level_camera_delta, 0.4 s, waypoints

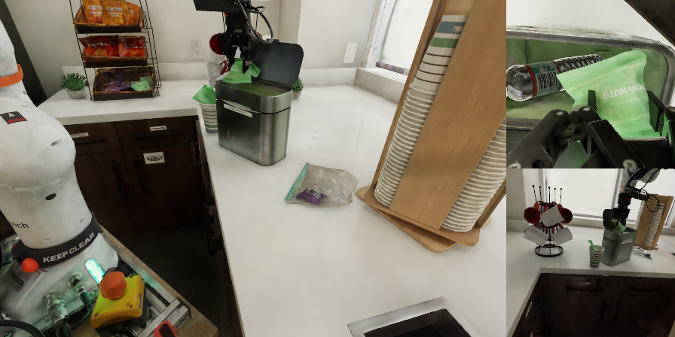R -41 150 787, 0 100 0, -79 0 62, 50. Camera 406, 1 54 84, 100 -2 0

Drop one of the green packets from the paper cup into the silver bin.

R501501501500500500461
